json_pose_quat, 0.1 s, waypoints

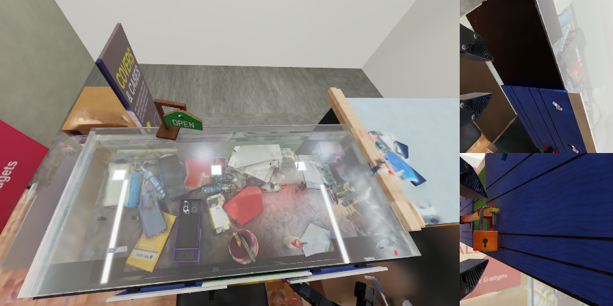R 56 -205 51, 65 76 -1, 0 0 -100, 78. L 10 330 114, 67 -47 -57, -57 -82 0, 43. Camera 164 26 656, 50 -10 -86, -8 -99 7
{"right": {"position": [0.056, -0.205, 0.051], "rotation": [0.662, -0.666, 0.244, -0.243], "gripper": 0.078}, "left": {"position": [0.010, 0.330, 0.114], "rotation": [0.140, 0.846, -0.266, 0.440], "gripper": 0.043}}

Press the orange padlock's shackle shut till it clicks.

{"right": {"position": [0.064, -0.192, 0.052], "rotation": [0.664, -0.665, 0.242, -0.242]}, "left": {"gripper": 0.044}}
